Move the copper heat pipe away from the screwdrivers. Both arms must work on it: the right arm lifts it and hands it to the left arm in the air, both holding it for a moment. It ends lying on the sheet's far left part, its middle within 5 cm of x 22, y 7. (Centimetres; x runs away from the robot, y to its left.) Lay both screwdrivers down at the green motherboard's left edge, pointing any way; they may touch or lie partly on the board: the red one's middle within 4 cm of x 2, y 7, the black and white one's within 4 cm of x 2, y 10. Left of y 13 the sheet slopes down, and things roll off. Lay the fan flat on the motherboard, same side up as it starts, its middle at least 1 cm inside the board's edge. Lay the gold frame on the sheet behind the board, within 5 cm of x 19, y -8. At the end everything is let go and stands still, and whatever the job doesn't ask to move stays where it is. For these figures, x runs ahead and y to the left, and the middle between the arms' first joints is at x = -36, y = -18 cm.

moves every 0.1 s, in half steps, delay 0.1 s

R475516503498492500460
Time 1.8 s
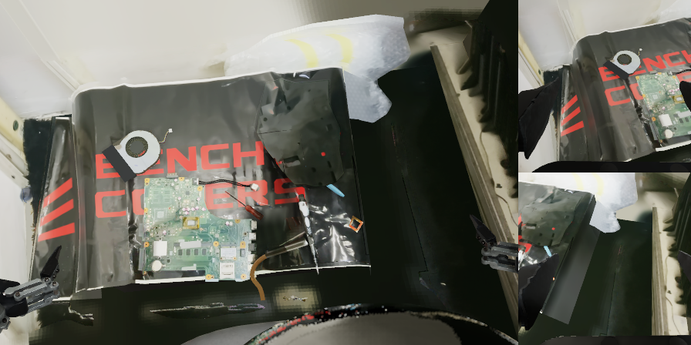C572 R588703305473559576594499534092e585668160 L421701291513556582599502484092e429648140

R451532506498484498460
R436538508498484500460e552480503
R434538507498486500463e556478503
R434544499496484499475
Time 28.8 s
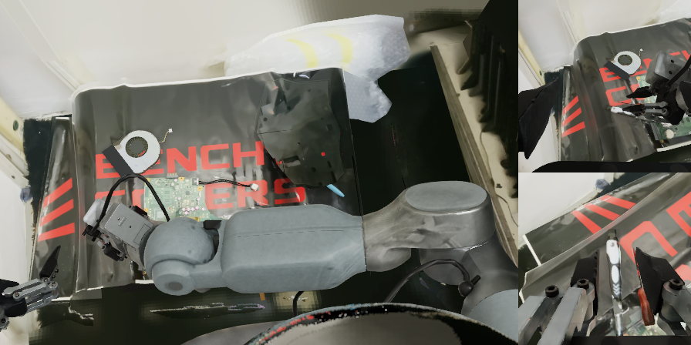C572 R430752307443575532549500587030e563677286 L421701291512556582599502483092e459676154

L502504500
L503506496
L502504498
hold
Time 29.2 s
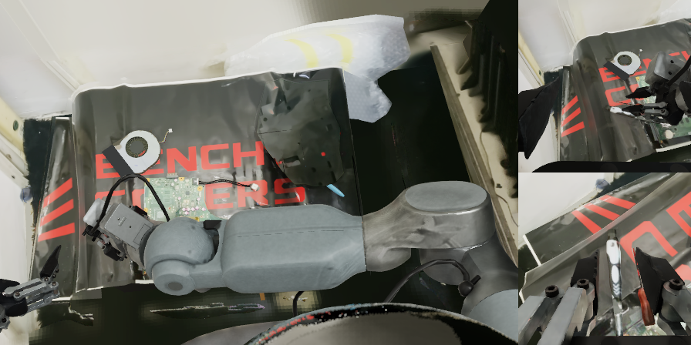C572 R430752307443575532549500587030e563677286 L421701291512556582599502484092e463680158

hold
hold
hold
hold
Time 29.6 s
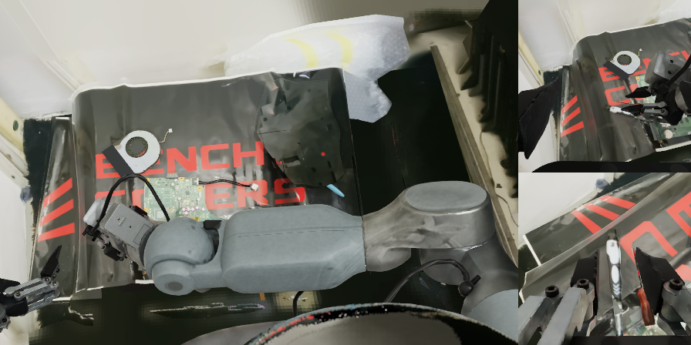C572 R430752307443575532549500587030e564677286 L421701291513556582599502484092e464681159

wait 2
R527502497500490498500
R553504493501482496500
R576504502501482494500 Le473478474
R575502496501484496500e564454535 Le464470465
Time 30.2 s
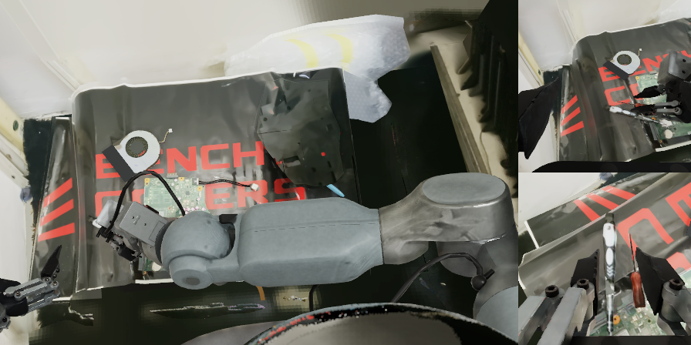C572 R437753306442576527542500591030e570674288 L421701291512556582599501484092e464680159

R571500495503486496500e560450532 L503506496
R571502493503484496500
R572500491501484496500 Le464470469
R573502494501486496500 Le453460461
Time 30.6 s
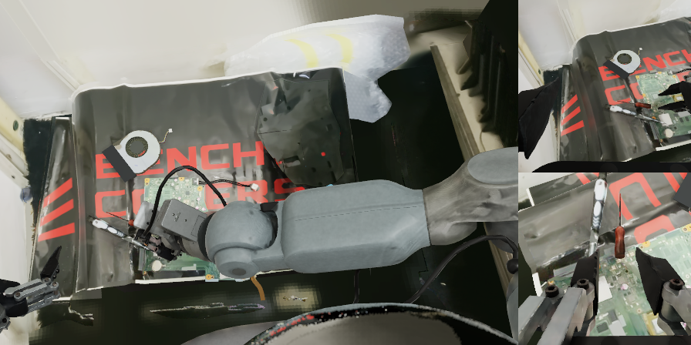C572 R452754305441578521532499595030e582665293 L421701291512556582599502484092e460678155

R571502493501486496500 L514516504498508500500
R573504494499486496500e552448515 L526524518500514500500
R571502495500486498500e549446515 L525528524500516500500e421476489
R571500497503486496500 L533536529498516498500e412474492
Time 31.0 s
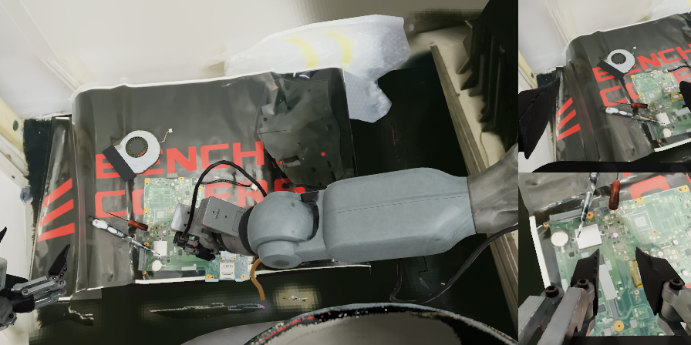C572 R466754303441579515523499597030e593657295 L424704293518556581597502477092e452675153

R574504492501486496500 L538550529496516499500
R571502493499486496500 L544550536498516498500
R575504494499486496500 L539550540500514498500
R573502496501486496500 L535550539498514498500e436504530
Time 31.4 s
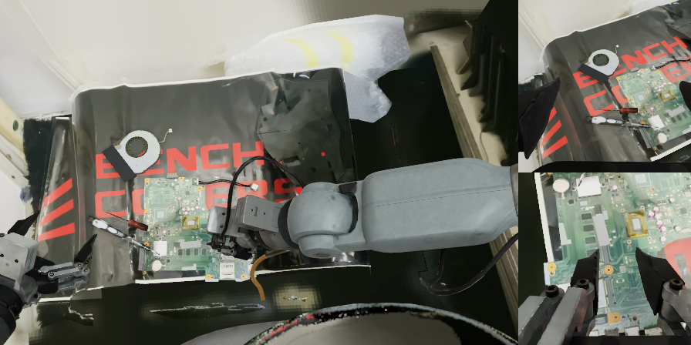C572 R480755302442581509512498599030e603649296 L432713300528557577594502465092e440675156

R575504494501486496500 L535552539498514498500e433504533
R543500496500492498500 L519534521498508500500
R545502498500492498500 L515536522498508498500
R557500494500488498500 L518546535498512498500
